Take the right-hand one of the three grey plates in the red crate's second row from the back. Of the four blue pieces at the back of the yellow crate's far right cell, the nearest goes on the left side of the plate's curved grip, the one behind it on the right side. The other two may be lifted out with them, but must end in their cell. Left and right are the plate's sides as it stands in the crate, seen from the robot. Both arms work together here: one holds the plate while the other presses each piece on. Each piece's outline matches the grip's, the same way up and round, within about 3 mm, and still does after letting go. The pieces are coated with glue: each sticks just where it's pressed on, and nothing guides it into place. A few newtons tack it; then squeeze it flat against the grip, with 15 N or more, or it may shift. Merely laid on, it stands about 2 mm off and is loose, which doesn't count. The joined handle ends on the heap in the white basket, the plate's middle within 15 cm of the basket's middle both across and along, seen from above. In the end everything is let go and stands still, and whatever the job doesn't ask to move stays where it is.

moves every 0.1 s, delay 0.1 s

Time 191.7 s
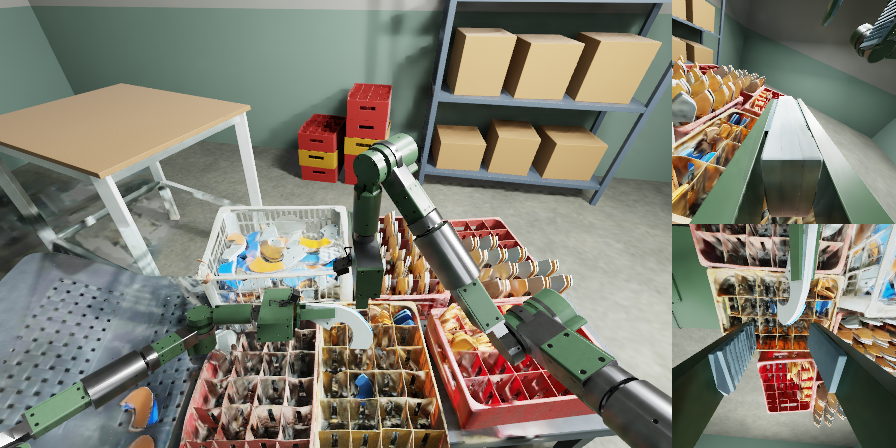C539 R511637356499600502492498600048e565615319 L498658362599508508510468406012e376645289 E500537

R497505487500481500500 L498499484533504505490
R496505487500481500500 L499501482533504502490
R495505487500481500500 L500502479533506499490
R495505487500481500500 L499506478532506498490
R496505487499481500500 L498508479532506498490
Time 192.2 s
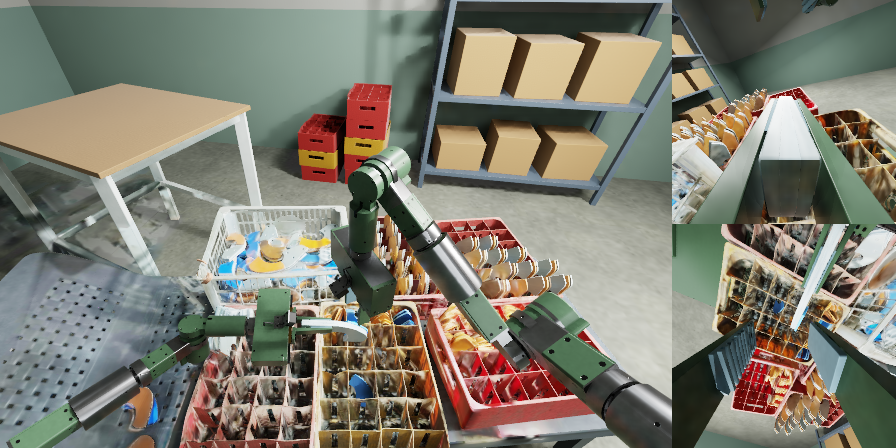C539 R509640349499600502455498589048e567617319 L496660353599509506502534406012e375649281 E500537

R497505487499481500500 L498507479532507498490e505507487
R497505487500482500500e508499503 L498505479532507497490
R498507490500486500500e508499503 L498505479532506496490
R499509493500491500500 L498505479533506497490
R499510497500496500500 L498506479533507497490
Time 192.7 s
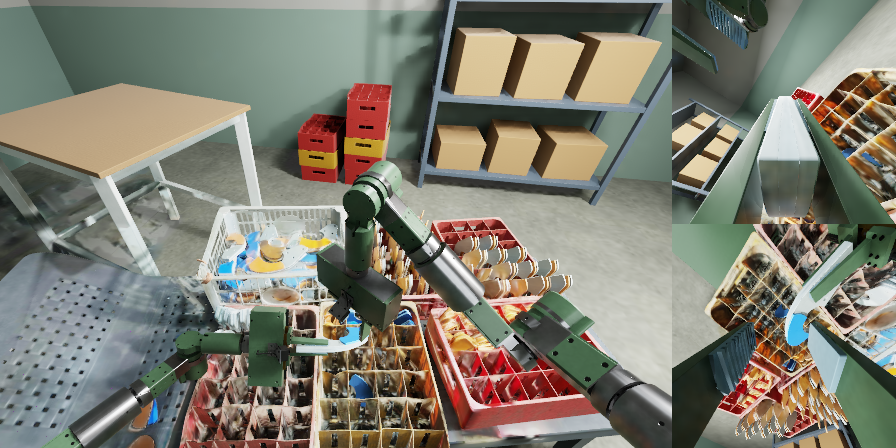C539 R507643342499600501429499571048e570619319 L494664343600504497495583445012e379654273 E500537

R500512500 L498505479533507497490
R501512501 L499501481529506497490
R501513500 L499499484526505497490
R500512500 L501494492516503497490
R500510500 L502490499506502497490
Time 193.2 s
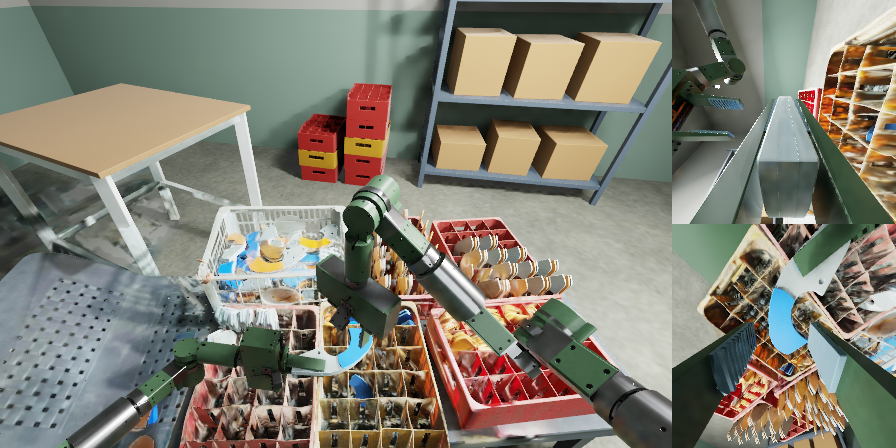C539 R507649342499600501427498569048e572622317 L493667334599504488495600497012e381656270 E500537

R500508500 L502489502503501497490
R500507500 L502489502502500497490
R500505499 L502492501
R500504499 L501494500e496497504
L501495499e495497504
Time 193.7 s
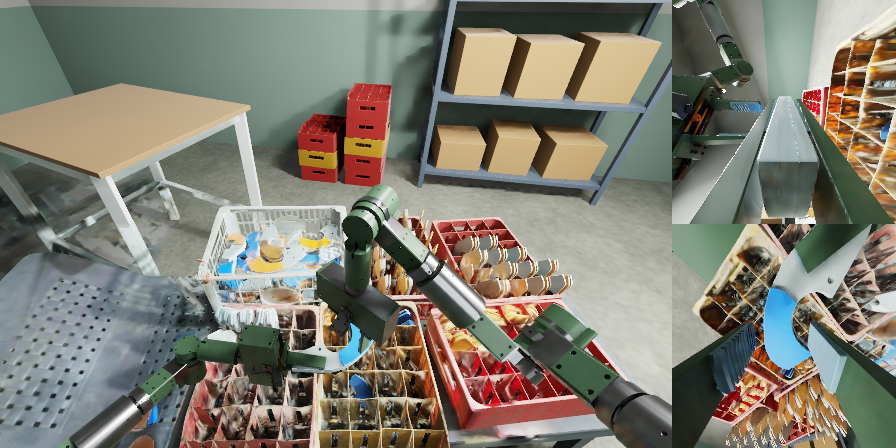C539 R507653342499600501427499569048e573623316 L493664335599502488498600501012e382656270 E500537

L501497499
L501498499
L501497499
L501497499
L501498500
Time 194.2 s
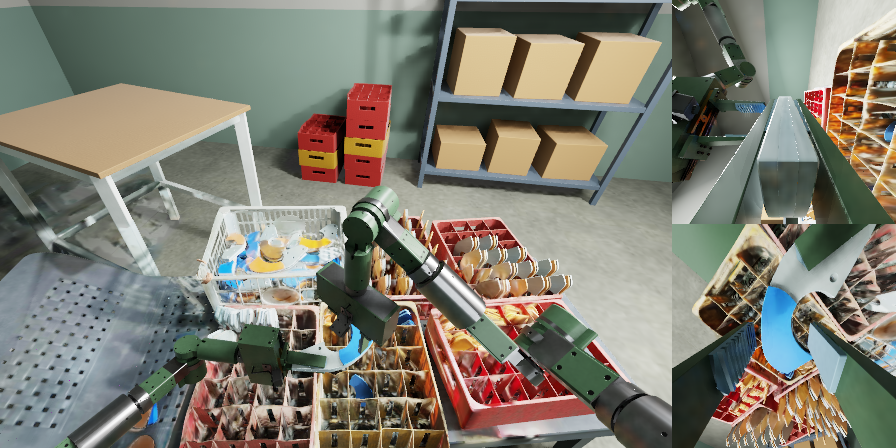C539 R507654342499600501427499569048e573624316 L493662334599501487499600501012e381656271 E500537

hold
hold
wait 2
R502507497501501501500
R503514495503501503500
R503514496502501503500
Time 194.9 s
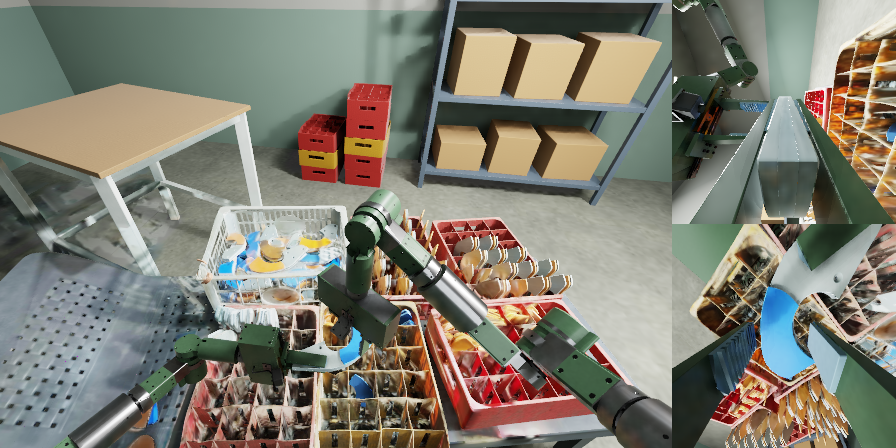C539 R508656341497600502428497569048e574625315 L494662334599501487500600501012e381656271 E500537

R502511498
R501507499
R501504500
hold
hold
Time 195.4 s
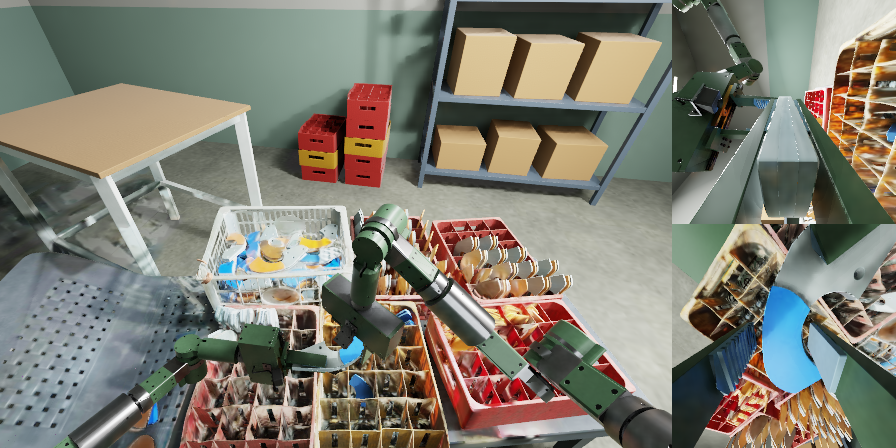C539 R508660341496600503429494570048e577629313 L494662334599501487500600501012e381656271 E500537

hold
hold
R499497500500500500493
R498495499500500501493
R498496499500500501474
R499498499500500500476
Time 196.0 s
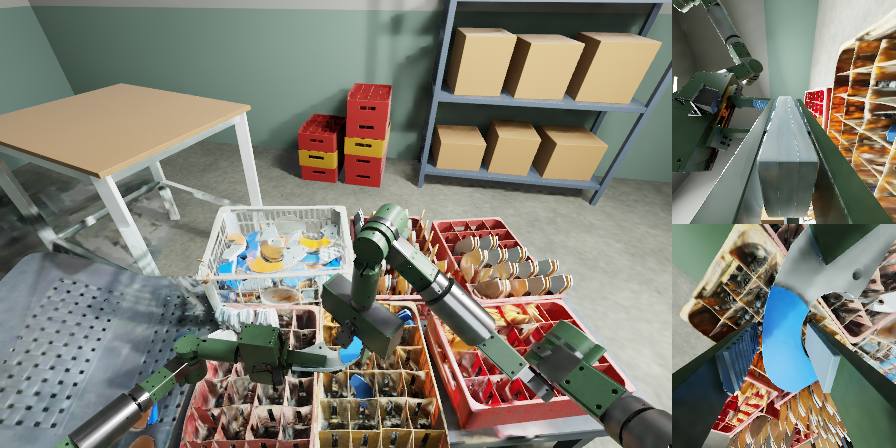C539 R508660341495600504429494570039e577629313 L494662334599501487500600501012e381656271 E500537

R500500500500500500485
R500500500500500500485
R500499500500500500485
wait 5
R500499500
R500497500
R500496499
R500496499
R500497500
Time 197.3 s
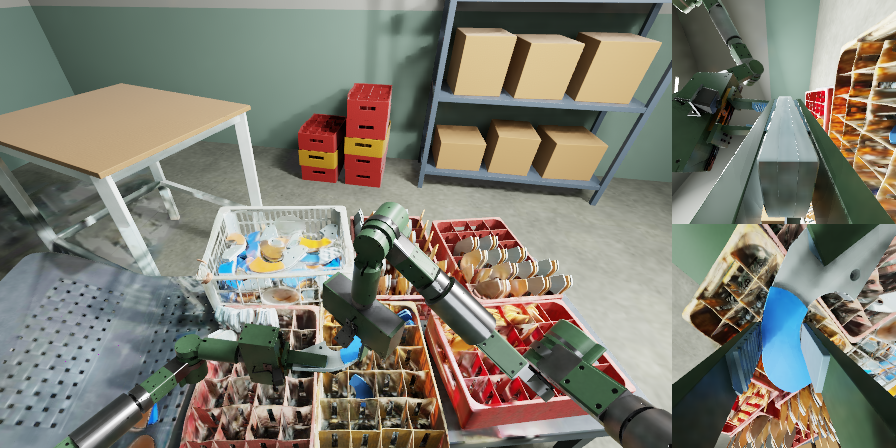C539 R508659340495600503429494570035e577629313 L494661334599500486500600501012e381656271 E500537

R500496500
R500496500
R500496500
R500496500
R500500500
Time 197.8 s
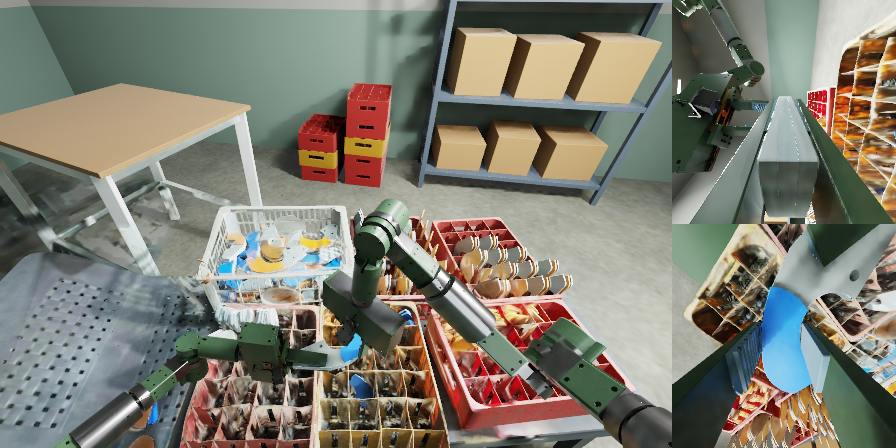C539 R509657340495600503429494570035e577628313 L494661334599500486501600503012e381655271 E500537

R500500500
hold
hold
R500502501499500500490
R501505502498499500490
R501504501
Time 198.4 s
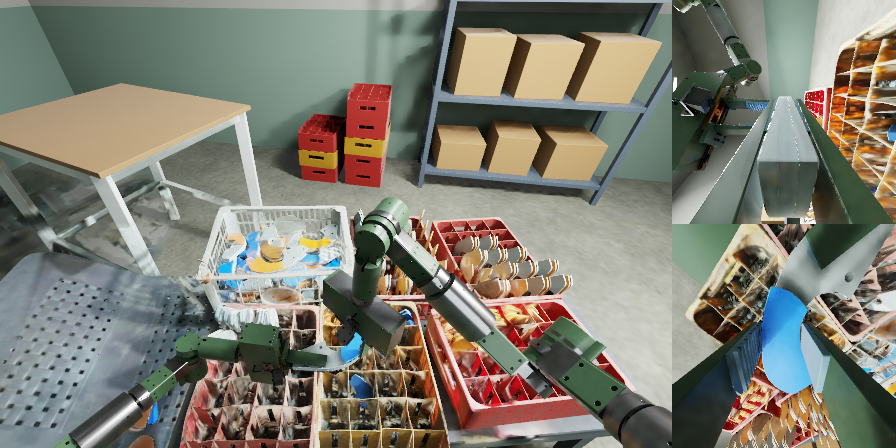C539 R509657340495600503429495570035e577628313 L494662334599501486499600502012e381655271 E500537

R500502500498499501490
R499502500
R499501501
hold
R500500500499499501490
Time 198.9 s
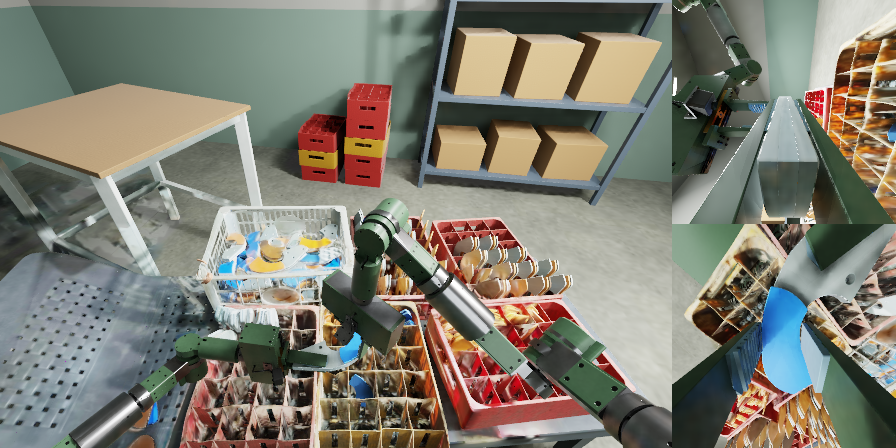C539 R508658341494600500428496569035e577628313 L494662334599501486499600502012e381655271 E500537

hold
hold
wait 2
R498501500
R497502500501500499490
R499503500
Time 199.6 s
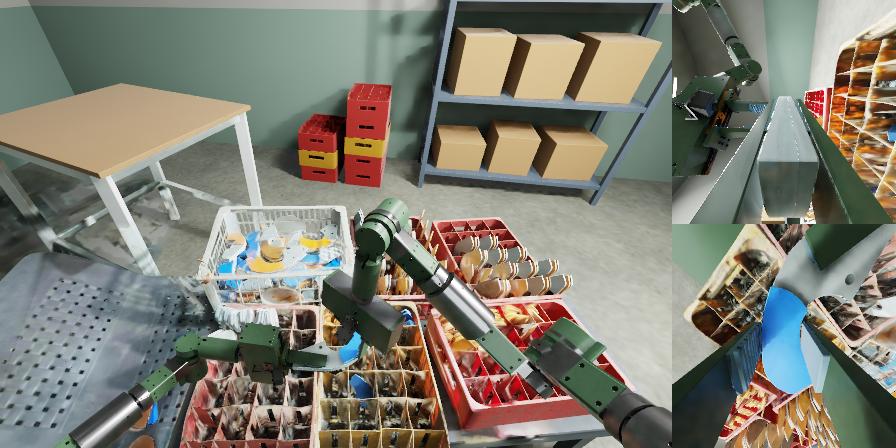C539 R508659341494600500427496569035e577628313 L494662334599501486499600502012e381655271 E500537

R501503501
R502503501
R501503501
R500503500
R500502500
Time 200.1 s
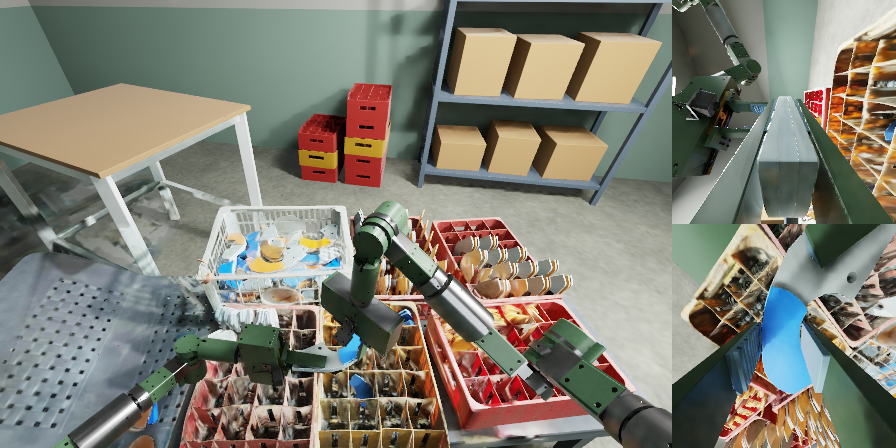C539 R508660341494600500427495568035e577629313 L494663334599501487499600501012e381655271 E500537

R500503500
R500504500
R500500500
R500500500
hold
